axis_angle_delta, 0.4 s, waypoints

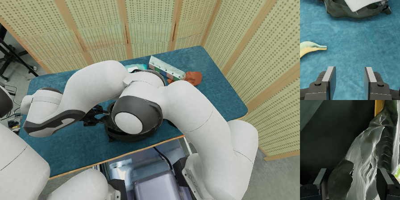R 358 163 126, -10 -78 -62, 39 -61 69, 45. L 493 532 286, -18 -73 -66, -97 23 0, 28. Camera 0 8 808, 50 -14 -86, -27 -96 0

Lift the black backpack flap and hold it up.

right position: 1.6 -2.4 3.4; rotation: 0.91 0.25 0.33 21.4; gripper: 4.5
left position: 0.0 0.0 0.0; gripper: 2.8
